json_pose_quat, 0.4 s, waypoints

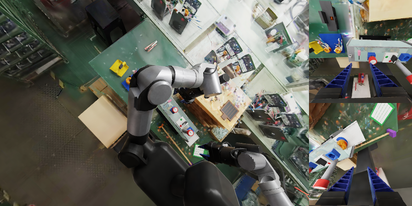R 217 -133 312, -25 16 -95, -53 -85 -1, 44. L 336 210 337, -14 1 -99, -2 -100 -1, 58. Camera 75 312 1058, 18 -4 -98, 71 -68 16
{"right": {"position": [0.217, -0.133, 0.312], "rotation": [0.045, -0.951, 0.270, 0.146], "gripper": 0.044}, "left": {"position": [0.336, 0.210, 0.337], "rotation": [0.003, -0.997, 0.010, 0.070], "gripper": 0.058}}

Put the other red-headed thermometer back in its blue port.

{"right": {"position": [0.240, -0.070, 0.371], "rotation": [0.054, -0.929, 0.332, 0.153], "gripper": 0.045}, "left": {"position": [0.386, 0.280, 0.340], "rotation": [0.002, -0.999, 0.015, 0.047]}}
